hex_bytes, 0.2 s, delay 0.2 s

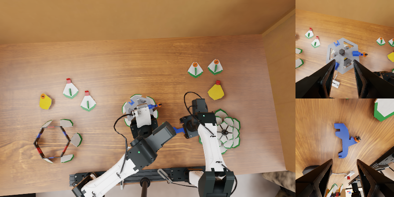R 198 1038 -24, -21 96 -17, 29 -11 -95, 56. L -16 835 31, -15 78 61, 97 -1 25, 42. Camera 1115, 1 99 12, 100 -1 0

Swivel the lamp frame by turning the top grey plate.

8008008008008008006AF8007FA8138027F78058F6
